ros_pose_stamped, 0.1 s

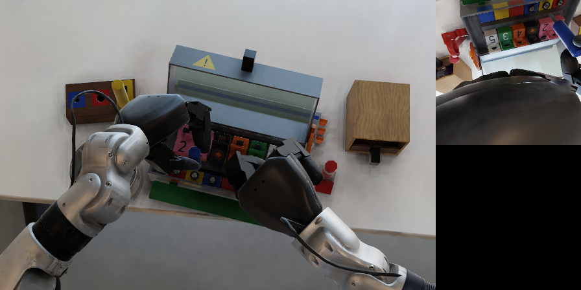R 289 -33 171, 58 6 -81, 25 94 24, 0, tips -28 81 129, -25 84 122, -56 38 53. L 300 63 149, -35 -63 -69, 90 -42 -7, 15, tips 28 72 126, 28 94 123, 58 42 50. Camera 44 21 1020, 30 2 -95, 5 -100 0
right_pose: {position: {x: 0.2886, y: -0.0327, z: 0.1709}, orientation: {x: 0.157, y: 0.940, z: 0.080, w: 0.294}}
right_gripper: {position: 0.0000}
right_thumb: {thumb_x: -0.0280, thumb_y: 0.0808, thumb_z: 0.1295}
right_index: {index_x: -0.0248, index_y: 0.0843, index_z: 0.1219}
right_middle: {middle_x: -0.0561, middle_y: 0.0382, middle_z: 0.0529}
left_pose: {position: {x: 0.3002, y: 0.0630, z: 0.1486}, orientation: {x: 0.769, y: 0.505, z: -0.346, w: 0.184}}
left_gripper: {position: 0.0150}
left_thumb: {thumb_x: 0.0282, thumb_y: 0.0716, thumb_z: 0.1263}
left_index: {index_x: 0.0285, index_y: 0.0935, index_z: 0.1231}
left_middle: {middle_x: 0.0583, middle_y: 0.0424, middle_z: 0.0504}

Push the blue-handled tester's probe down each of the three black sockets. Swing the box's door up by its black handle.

right_pose: {position: {x: 0.2887, y: -0.0325, z: 0.1710}, orientation: {x: 0.157, y: 0.940, z: 0.080, w: 0.293}}
right_thumb: {thumb_x: -0.0280, thumb_y: 0.0810, thumb_z: 0.1294}
right_index: {index_x: -0.0249, index_y: 0.0844, index_z: 0.1219}
left_pose: {position: {x: 0.3184, y: 0.0987, z: 0.1565}, orientation: {x: 0.718, y: 0.571, z: -0.331, w: 0.221}}
left_gripper: {position: 0.0000}
left_index: {index_x: 0.0286, index_y: 0.0938, index_z: 0.1232}
left_middle: {middle_x: 0.0583, middle_y: 0.0424, middle_z: 0.0503}
